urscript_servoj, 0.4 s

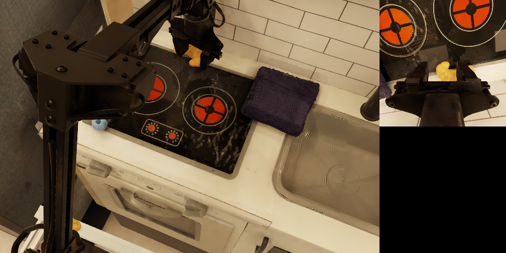R joints 0 31 -8 1 67 12, 391 1 42, -1 -1 -100, 20 98 -1, 42. Camera 19 -153 565, 41 18 -89, 40 -92 0
servoj([0.0034, 0.5325, -0.1373, 0.0118, 1.1721, 0.2035])
rq_move(63)

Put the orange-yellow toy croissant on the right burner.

servoj([-0.0016, 0.5457, -0.1081, 0.0266, 1.1083, 0.1925])
rq_move(69)
